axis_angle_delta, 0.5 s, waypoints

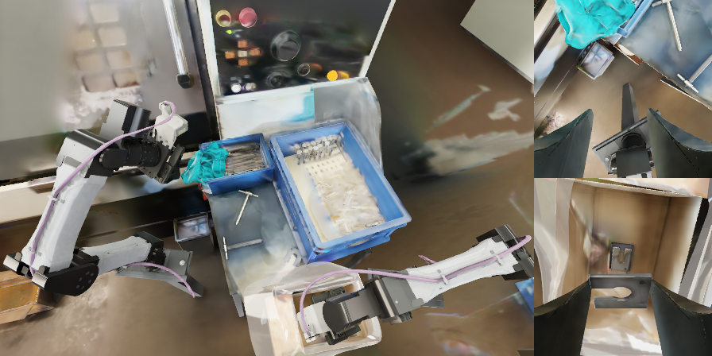R -115 -140 226, -20 39 -90, 91 41 -2, 56. L 185 317 405, 49 -31 -82, -53 -85 0, 51. Camera -164 41 1043, 48 3 -88, 9 -100 2

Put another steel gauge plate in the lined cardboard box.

right position: 1.2 -3.7 -10.8; rotation: -0.22 -0.18 -0.96 9.4; gripper: 1.4
left position: 0.0 0.0 0.0; rotation: -0.42 -0.36 -0.83 0.1; gripper: 5.0
